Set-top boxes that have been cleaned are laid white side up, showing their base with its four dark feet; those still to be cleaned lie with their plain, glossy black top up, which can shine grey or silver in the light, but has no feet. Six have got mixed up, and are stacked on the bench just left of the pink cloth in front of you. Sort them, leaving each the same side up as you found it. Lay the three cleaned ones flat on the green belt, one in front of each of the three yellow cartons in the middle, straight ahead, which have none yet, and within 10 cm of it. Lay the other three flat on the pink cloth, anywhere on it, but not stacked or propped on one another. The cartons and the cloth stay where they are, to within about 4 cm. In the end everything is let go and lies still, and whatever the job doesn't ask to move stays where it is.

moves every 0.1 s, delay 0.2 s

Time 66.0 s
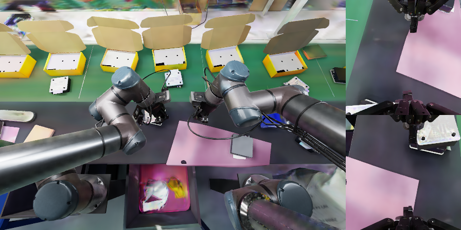C567 R527663315475596490495509599000 L492664315538592494505492400000

R481499509 L480499506501498501500
R481499509501498501500 L480499506
R480499510 L479499507502498502500
R479499511501498502500 L478499507502498502500
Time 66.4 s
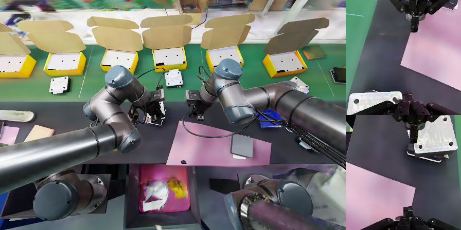C567 R522663317474596491493507599000 L487663317537593496508493401000

R478499511501497502500 L477499507502497502500
R477499511501497502500 L476499507501497502500
R477499511502497501500 L476499508501497502500
R477499511502497501500 L476499508501497502500
